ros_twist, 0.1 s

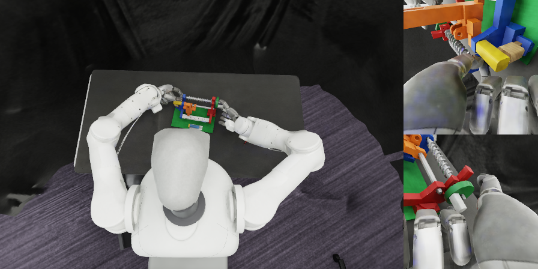R 500 -160 89, 66 75 3, -5 0 100, 70, tips -49 -59 201, -45 -141 199, -17 -77 100, 3 -78 93, 23 -84 83. L 558 30 64, -24 -79 -57, 80 17 -57, 0, tips -37 91 189, -37 96 189, -20 75 101, 1 77 96, 18 80 85. Camera -9 -42 1240, 30 -2 -95, -2 -100 1

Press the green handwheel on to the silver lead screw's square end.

right_twist: {linear: {x: -0.006, y: -0.015, z: 0.005}, angular: {x: 0.00, y: 0.00, z: 0.00}}
right_gripper: {position: 0.072}
right_thumb: {thumb_x: 0.000, thumb_y: 0.000, thumb_z: 0.000}
right_index: {index_x: 0.000, index_y: 0.000, index_z: 0.000}
right_middle: {middle_x: 0.000, middle_y: 0.000, middle_z: 0.000}
right_ring: {ring_x: 0.000, ring_y: 0.000, ring_z: 0.000}
right_little: {little_x: 0.000, little_y: 0.000, little_z: 0.000}
left_twist: {linear: {x: 0.000, y: 0.000, z: 0.000}, angular: {x: 0.00, y: 0.00, z: 0.00}}
left_gripper: {position: 0.000}
left_thumb: {thumb_x: 0.000, thumb_y: 0.000, thumb_z: 0.000}
left_index: {index_x: 0.000, index_y: 0.000, index_z: 0.000}
left_middle: {middle_x: 0.000, middle_y: 0.000, middle_z: 0.000}
left_ring: {ring_x: 0.000, ring_y: 0.000, ring_z: 0.000}
left_little: {little_x: 0.000, little_y: 0.000, little_z: 0.000}
